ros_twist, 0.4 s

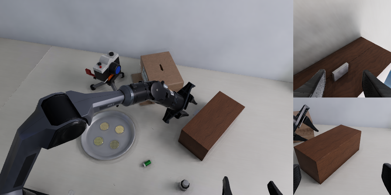R 176 -275 184, 96 14 -24, 15 -99 1, 100. L 439 -116 84, 37 -61 -70, 63 -39 67, 46. Camera 1 -67 688, 58 15 -80, 25 -97 0

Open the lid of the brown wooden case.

right_twist: {linear: {x: 0.000, y: 0.000, z: 0.000}, angular: {x: 0.00, y: 0.00, z: 0.00}}
right_gripper: {position: 0.100}
left_twist: {linear: {x: -0.001, y: -0.003, z: -0.006}, angular: {x: 0.00, y: 0.01, z: 0.00}}
left_gripper: {position: 0.044}
